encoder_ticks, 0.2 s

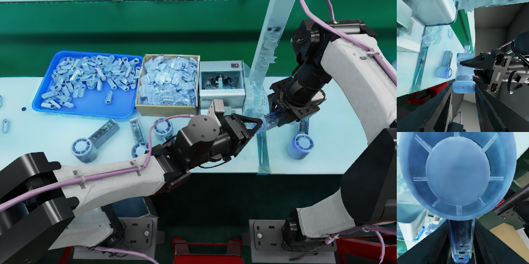R joints 3 96 80 -80 -11 62, 271 -185 153, -11 18 -98, -86 -51 1, 29. L joints -54 84 31 36 6 -90, 234 -118 172, 48 -83 -28, 17 -23 96, 39. Camera -5 -1 704, 39 2 -92, 2 -100 -2
2079,3136,2956,1134,1927,2754,29,1438,3001,2403,2459,2121,1024,39

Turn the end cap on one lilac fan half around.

2079,3136,2956,1134,1927,2754,0,1441,3009,2404,2481,2126,1038,33
